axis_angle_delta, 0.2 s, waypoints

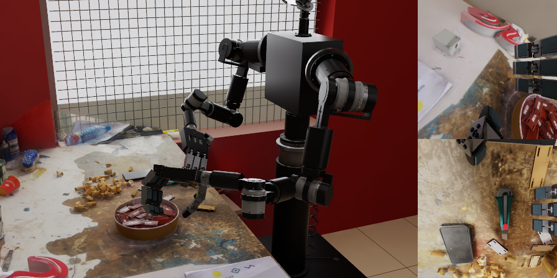R 353 -162 39, 30 -40 -86, -71 -70 8, 114, tips -113 -41 144, -160 -171 125, -136 -195 130, -108 -213 122. L 580 375 150, 25 32 -92, 96 -21 19, 58, tips -112 60 135, -120 128 137, -94 145 136, -70 163 128. Camera 938 1678 887, -32 -88 -34, -94 34 0

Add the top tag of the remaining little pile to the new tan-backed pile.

right position: -0.1 0.0 0.0; rotation: -0.13 0.42 0.90 0.6; thumb: 0.2 -0.1 0.0; index: 0.0 -0.1 0.0; middle: 0.1 0.1 0.1; ring: 0.1 0.1 0.0
left position: 0.0 0.0 0.0; rotation: -0.36 0.87 -0.32 0.4; gripper: 5.7; thumb: -0.1 0.1 -0.1; index: 0.0 0.0 0.0; middle: 0.0 0.0 0.0
